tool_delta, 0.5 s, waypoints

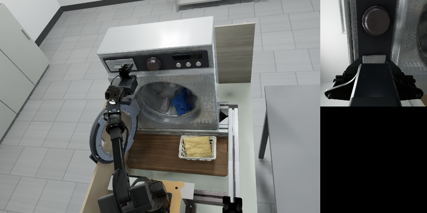R -216 492 553, 20 16 97, 0 99 -16, 38. Camera 927, -19 77 62, 97 24 0

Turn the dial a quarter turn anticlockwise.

R559505505499502502518
